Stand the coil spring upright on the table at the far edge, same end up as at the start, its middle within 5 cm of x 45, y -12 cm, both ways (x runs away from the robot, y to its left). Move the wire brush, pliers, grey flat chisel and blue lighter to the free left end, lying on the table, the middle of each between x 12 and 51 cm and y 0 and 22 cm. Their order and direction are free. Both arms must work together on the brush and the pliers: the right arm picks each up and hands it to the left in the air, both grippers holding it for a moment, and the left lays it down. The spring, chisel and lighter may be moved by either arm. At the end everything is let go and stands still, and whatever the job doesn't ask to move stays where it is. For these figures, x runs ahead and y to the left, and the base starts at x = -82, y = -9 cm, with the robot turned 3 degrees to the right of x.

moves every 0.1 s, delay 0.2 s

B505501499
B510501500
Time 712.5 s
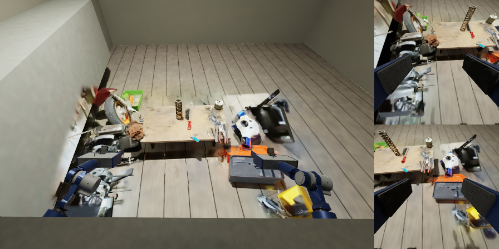C549 R601686364501568573600502497087e602634236 L407683367501567574600499499087e400634238 E500548

B515502500
B518503500
B519503500
B519503500
B519503500
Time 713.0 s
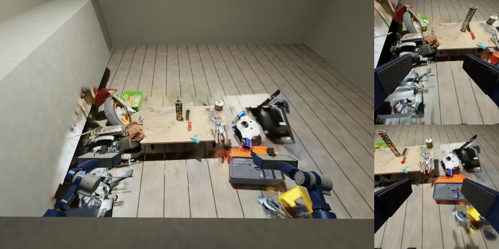C548 R600686368500568573600502497087e602635239 L406684370501567574600499499087e399635241 E500548

B519503500
B519503500
B519503500
B519503500
B519503500
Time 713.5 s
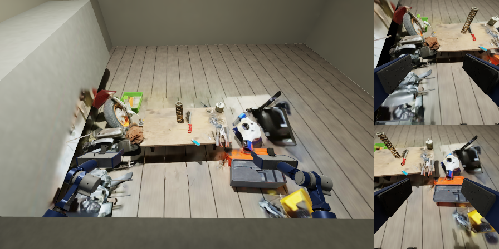C549 R598688369500568573600502498087e601637240 L404686369500567574600499500087e398637239 E500548

B519503500
B519504500
B519504500
B519504500
B519503500
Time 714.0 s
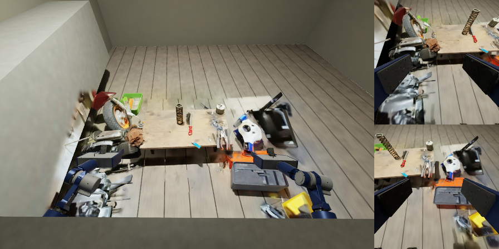C548 R598687368501568573600502497087e599635239 L404684371501567574600499499087e396635241 E500548

B519503500
B518503500
B518503500
B518503500
B519503500
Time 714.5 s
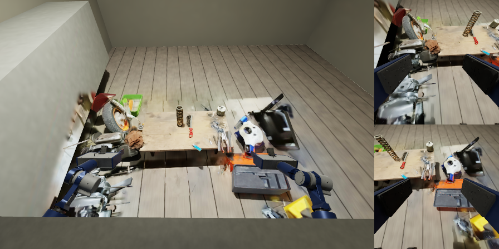C549 R595688367500568573600502497087e597637237 L401686369501567574600499499087e394637239 E500548

B519503500
B519503500
B519503500
B519503500
B519503500
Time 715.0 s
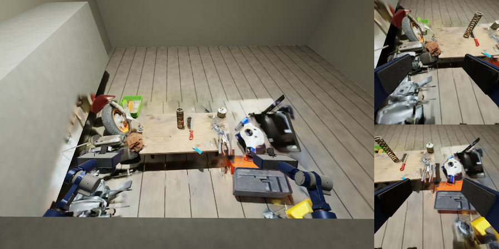C548 R597684369500568573600502498087e598633240 L403682370501567574600499500087e396633241 E500548

B519503500
B519503500
B519503500
B519503500
B519504500
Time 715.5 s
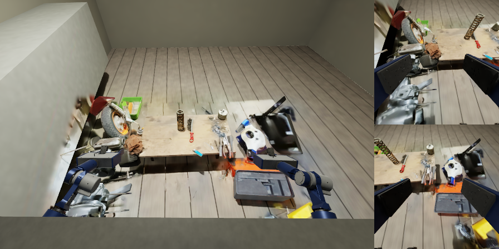C548 R599686366500568573600502498087e601634237 L405683367501567574600499500087e398634238 E500548

B519504500
B519504500
B519503500
B519503500
B519503500
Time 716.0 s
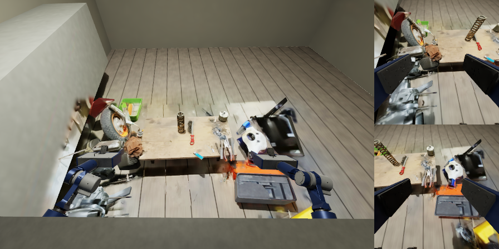C548 R599688365500568573600502498087e601636236 L405685366500567574600499500087e398636236 E500548

B519503500
B519503500
B519503500
B518503500
B518503500
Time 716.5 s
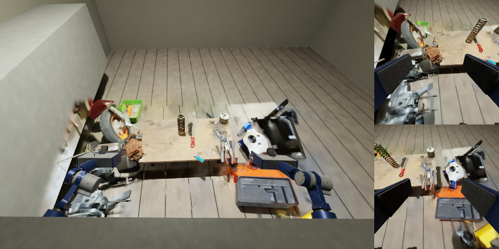C549 R597686368500568573600502498087e599635239 L403684369501567574600499500087e397635239 E500548

B518503500
B519503500
B519503500
B519503500
B519503500
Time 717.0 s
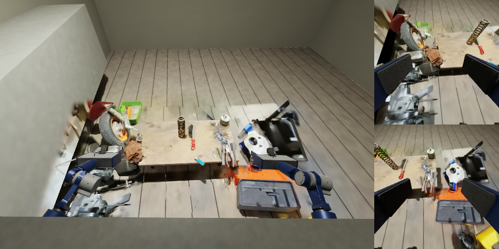C547 R599683370500568573600502498087e602632241 L405681371500567574600499500087e399632241 E500548

B519503500
B519503500
B519504500
B519504500
B519504500
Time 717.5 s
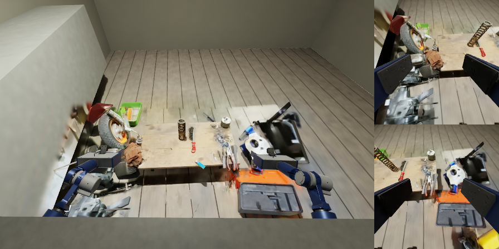C548 R596686367501568573600502496087e596635238 L402684371502567574600499498087e394634241 E500548

B519503500
B519503500
B519503500
B519503500
B519503499
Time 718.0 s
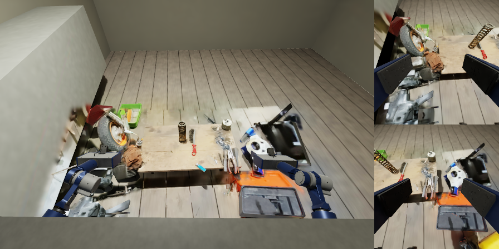C548 R601689373500568573600502498087e604638244 L407687373500567574600499500087e401638243 E500548

B519503500
B519503500
B519503500
B519503500
B518503500
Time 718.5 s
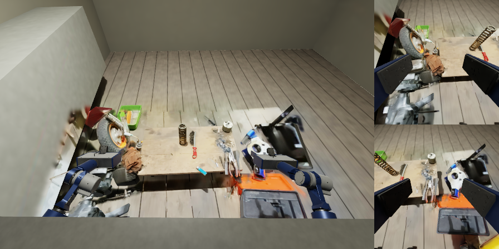C548 R599686367501568573600502497087e599634238 L405683370501567574600499499087e397634240 E500548

B518503500
B518503500
B519503500
B519503500
B519503500
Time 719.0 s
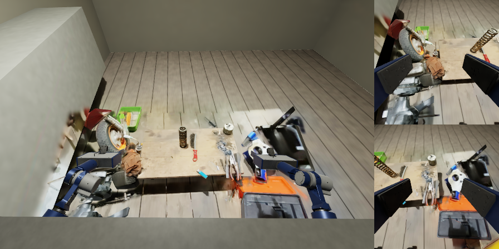C548 R599685368500568573600502498087e600634238 L405683369501567574600499500087e398634239 E500548

B519504500
B519504500
B519504500
B519503500
B519503500
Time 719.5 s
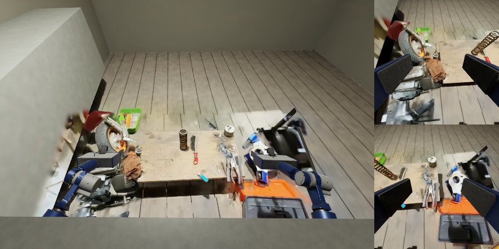C548 R600687369500568573600502497087e602636240 L406685371501567574600499499087e399636241 E500548

B519503500
B519503500
B519503500
B519503500
B519503500
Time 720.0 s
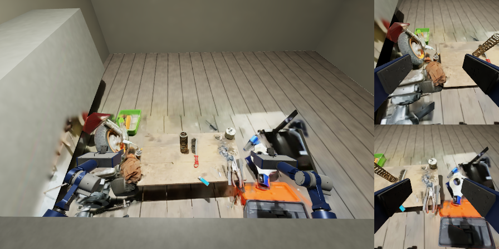C548 R602686364501568573600502497087e603634235 L408683367501567574600499499087e400634237 E500548

B519503500
B519503500
B519503500
B519503500
B519503500
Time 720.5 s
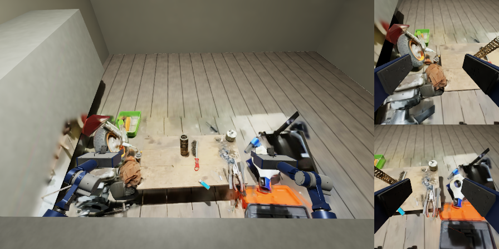C548 R601687366500568573600502497087e602635237 L407684368501567574600499499087e400635239 E500548

B518503500
B518503500
B518504500
B519504500
B519504500
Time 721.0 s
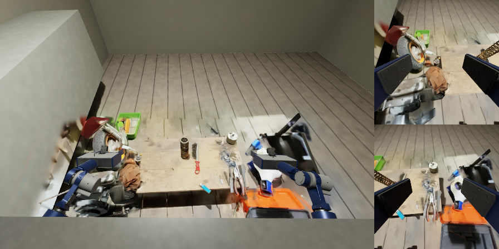C548 R598686367501568573600502497087e599635238 L404684369501567574600499499087e396635240 E500548

B519503500
B519503500
B519503500
B519503500
B519503500
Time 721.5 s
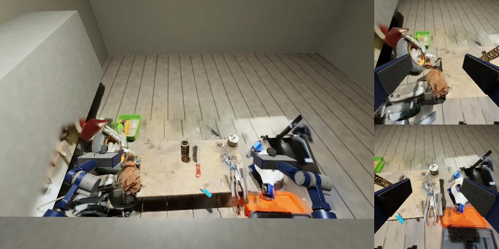C548 R600689366500568573600502498087e603638237 L406687367500567574600499500087e400638237 E500548

B519503500
B519503500
B519503500
B519503500
B519503500
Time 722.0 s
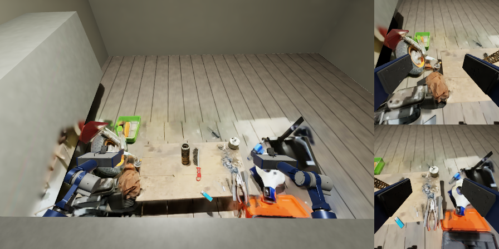C548 R599689366501568573600502497087e599638237 L405687370501567574600499499087e397638240 E500548

B519503500
B519503500
B519503500
B519503500
B519503500
